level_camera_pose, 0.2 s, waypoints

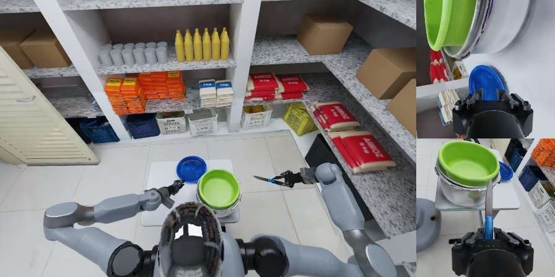R 359 995 482, -61 75 26, 13 -23 97, 19. L -169 1101 526, 45 63 63, -41 77 -48, 31. Camera 1205, -1 78 63, 100 2 0
R590749370439575526513477597019 L458775381545563563459577452031

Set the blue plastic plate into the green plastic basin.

R590749370439575526513477597000 L451786386539557572472582450029
